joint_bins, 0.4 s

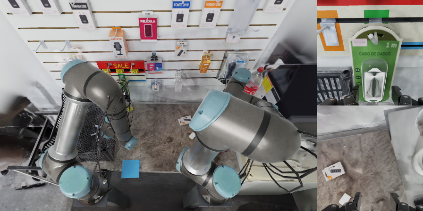R joints 58 -90 129 -134 -88 -202, 439 -410 291, 9 -1 -100, -18 -98 0, 52. L joints 55 -46 138 -236 -61 -199, 584 220 231, 86 0 -51, 0 -100 0, 57. Camera -128 -32 1162, 55 0 -83, 0 -100 0

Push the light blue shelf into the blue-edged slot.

128 128 128 128 128 128 151 127 127 129 128 129 127 165
